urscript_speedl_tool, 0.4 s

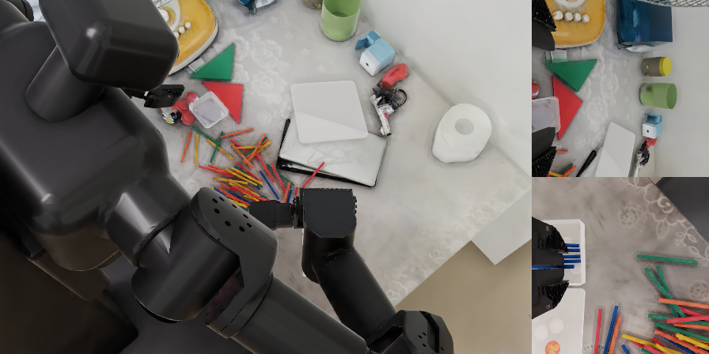R 98 1270 344, 0 100 1, 2 -1 100, 4. L -183 1170 678, 69 58 43, 54 -3 -84, 82. Camera 1307, 0 93 36, 100 0 0

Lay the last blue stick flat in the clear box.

speedl(in_tool([0.000, -0.001, 0.014, 0.00, -0.01, 0.00]), a=5) # right
rq_move(197) # right
speedl(in_tool([0.000, 0.000, 0.000, 0.00, 0.00, 0.00]), a=5) # left
rq_move(0) # left
